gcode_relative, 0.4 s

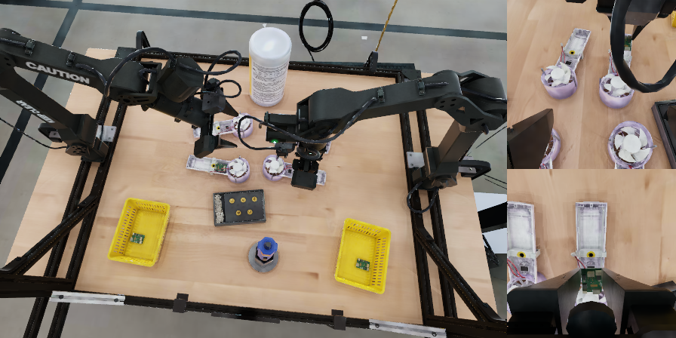R -12 -118 90, -1 -1 -100, -99 13 0, 22. L 23 64 178, 4 -76 -65, -100 -6 0, 79. Camera -317 -8 790, 37 2 -93, 9 -100 1

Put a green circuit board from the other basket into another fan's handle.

T1 G91 G1 X-0.6 Y-0.7 Z-9.1 A0.0 B0.0 C0.0 S11.4
T2 G91 G1 X0.0 Y0.0 Z0.0 A0.0 B0.0 C0.0 S79.8
